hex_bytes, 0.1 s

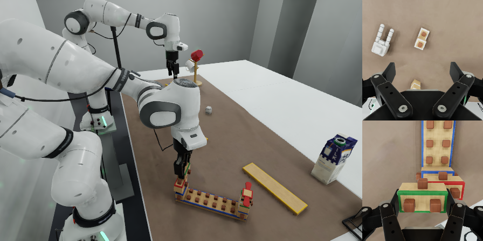R 9 539 515, 0 100 1, -32 1 -95, 64. L -53 408 1155, 0 100 0, 39 0 -92, 87. Camera 647, 0 53 85, 100 0 0

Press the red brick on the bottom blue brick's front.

8068027FE800800800B9A800800800800800800019
